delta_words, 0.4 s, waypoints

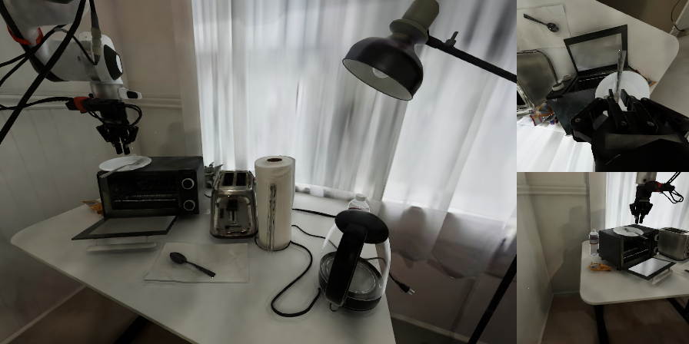R -475 184 699, 1 100 4, -100 1 8, 25. Camera 470, 1 34 94, 100 -2 0

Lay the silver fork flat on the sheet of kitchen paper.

R left 12 up 1 away 10 tipnear 2 cw 2 open 1
